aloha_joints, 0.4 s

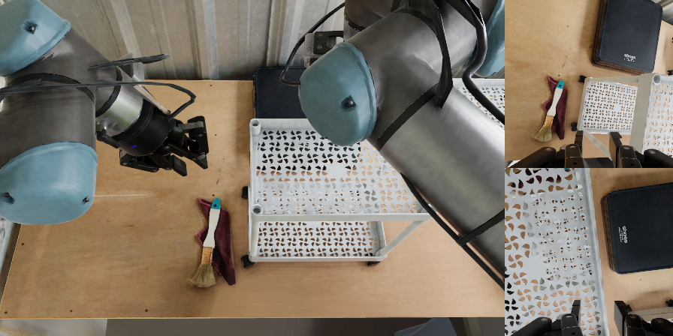R joints -54 -94 -83 -100 81 -223, 497 -157 337, 0 -20 -98, 99 -16 4, 40. L joints -82 -75 -105 -90 67 -179, 414 124 329, 6 -39 -92, 12 -91 39, 32. Camera 120 52 878, 46 -3 -89, -3 -100 2
[-1.428, -1.305, -1.830, -1.568, 1.165, -3.128, 0.37, -0.938, -1.637, -1.444, -1.749, 1.408, -3.895, 0.46]

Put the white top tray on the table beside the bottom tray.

[-1.395, -1.319, -1.818, -1.603, 1.142, -3.018, 0.36, -0.927, -1.659, -1.419, -1.772, 1.394, -3.948, 0.45]
